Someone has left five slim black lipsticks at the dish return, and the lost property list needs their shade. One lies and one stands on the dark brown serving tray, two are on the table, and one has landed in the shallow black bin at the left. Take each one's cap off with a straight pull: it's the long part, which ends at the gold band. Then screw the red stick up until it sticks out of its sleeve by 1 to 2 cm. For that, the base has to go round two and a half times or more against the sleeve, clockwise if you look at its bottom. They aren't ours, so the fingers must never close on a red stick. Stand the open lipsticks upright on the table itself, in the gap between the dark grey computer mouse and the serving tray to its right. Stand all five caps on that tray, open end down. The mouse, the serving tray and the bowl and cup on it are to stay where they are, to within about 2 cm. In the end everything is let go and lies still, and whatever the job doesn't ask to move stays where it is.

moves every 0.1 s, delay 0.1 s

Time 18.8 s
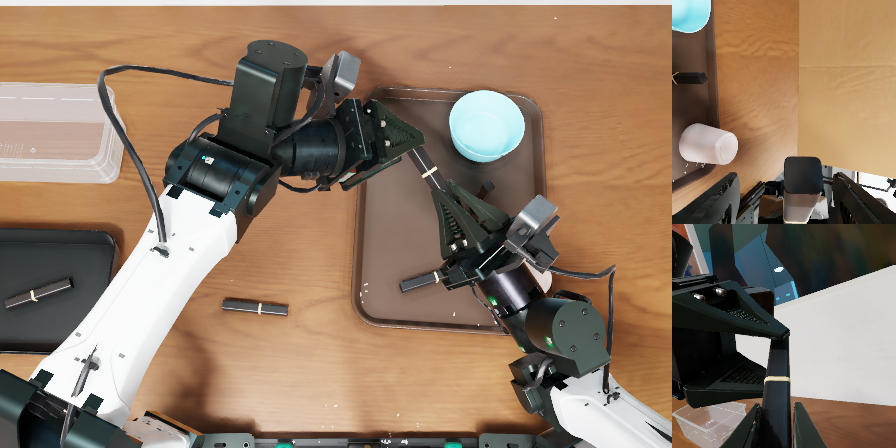C570 R526656314443471577571529564014 L521654325590538521539408497044

L501498502
hold
hold
hold
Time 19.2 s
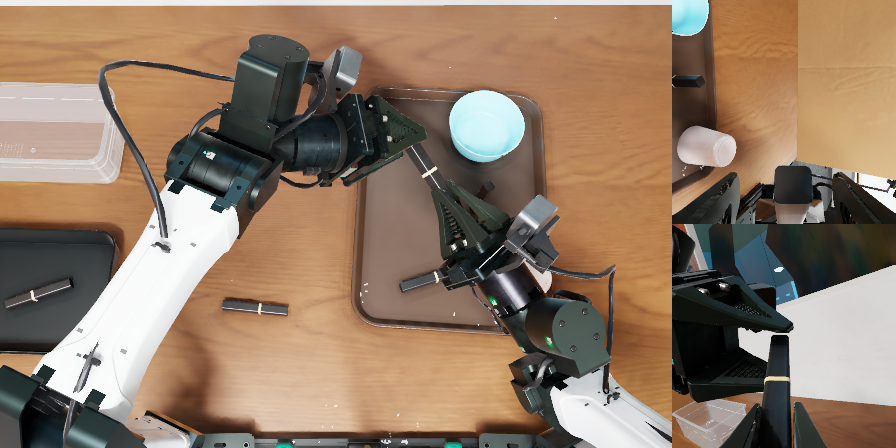C570 R526656314443471577571529564014 L521654326590538521539408496044

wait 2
L500500500501500500487
L500500500500500500487
L500500500500500500494
hold
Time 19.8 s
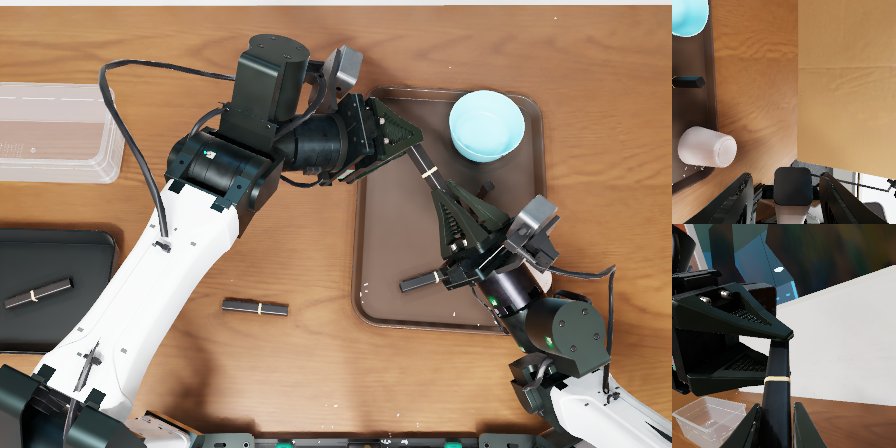C570 R526656314443471577571529564014 L521654326590538521539408496031

hold
hold
L500500500500500500469
L500500500500500500469
L500500500500500500487
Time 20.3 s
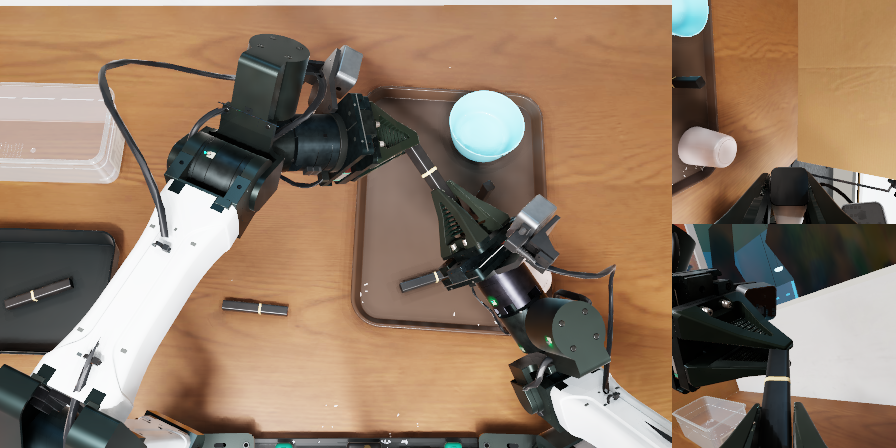C570 R526656314443471577571529564014 L521654326590538521539408496014

L500500500500500500487
L500500500500500500487
L498499502
L497498503
L493496509
L489493515
L483489523
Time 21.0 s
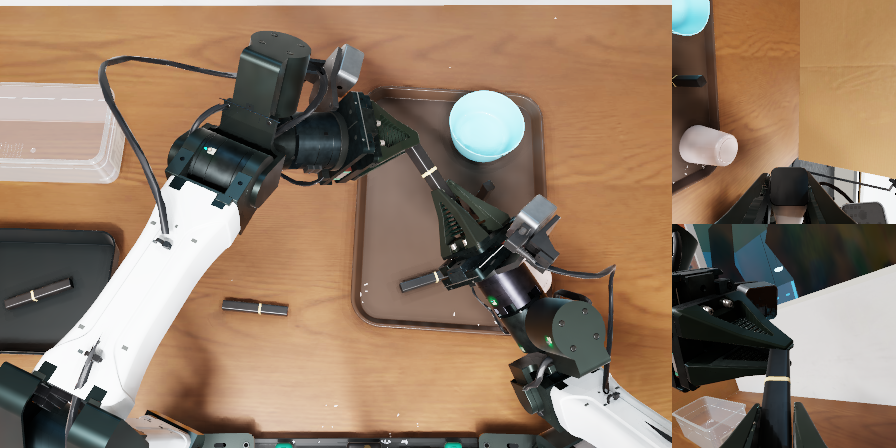C570 R526656314443471577571529564014 L522654326590539519540408497014

L475486532
R500503499 L469485539504498499490
R500504498 L467486543507497500490
R499504498 L483501527510504501490
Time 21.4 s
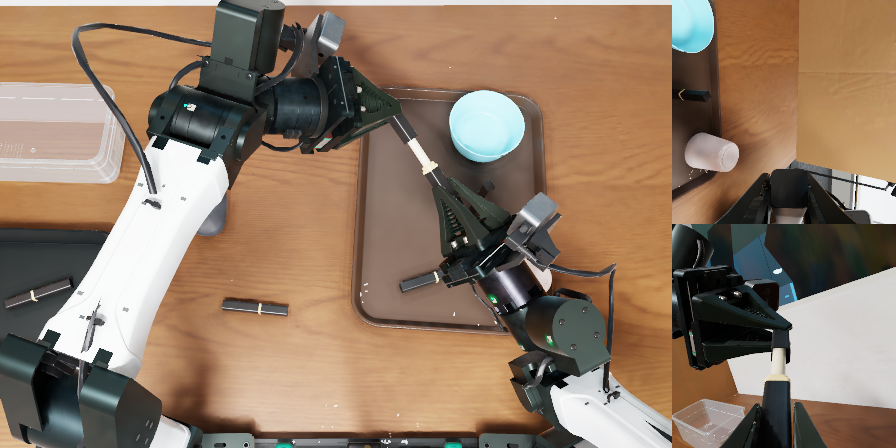C570 R526656314444470577572529563014 L514649337590539521541409497014

R500504498 L494511517514508502490
R500504498 L501520510518512502490
R500505499 L504524508522513503490
R500503499 L506531504523514504490
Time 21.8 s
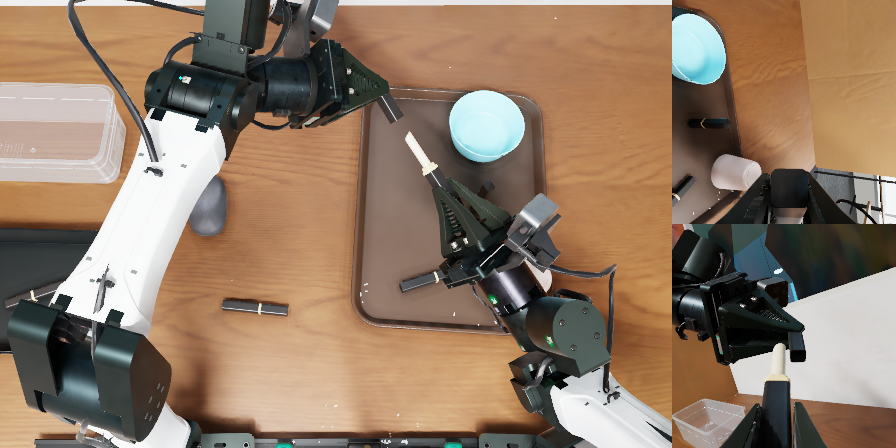C570 R526656314443471577571529564014 L514653343590538520542412477014

L507541502521515505490
L509544501520515506490
L512544499521516506490
L512542497522516506490
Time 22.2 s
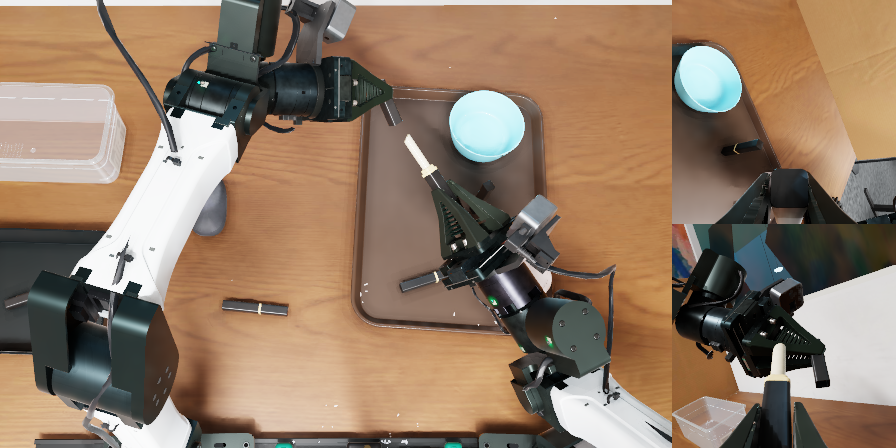C570 R526656314443471577571529564014 L516664346590539518542424451014

L511542498522516506490
L510543498522515506490
L511544499522515506490
L510544498521515506490
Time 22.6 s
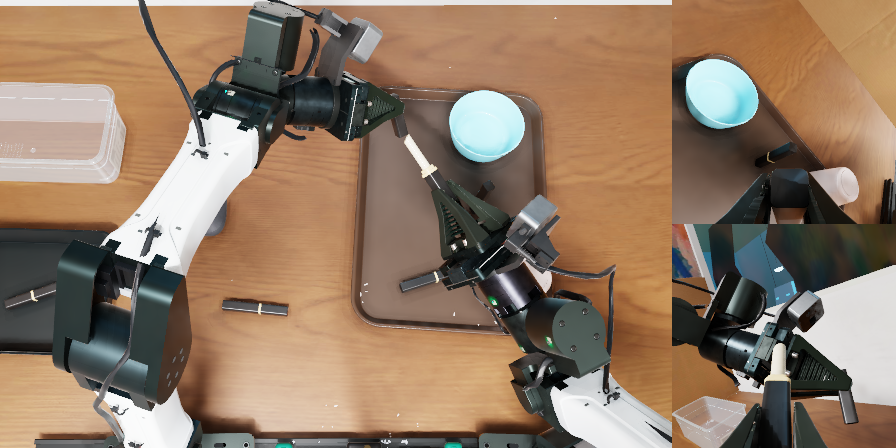C570 R526656314443471577571529564014 L521676348591540513536443426014

L510544499522515507490
L509545499522514507490
L509544499523514507490
L509545499522514507490
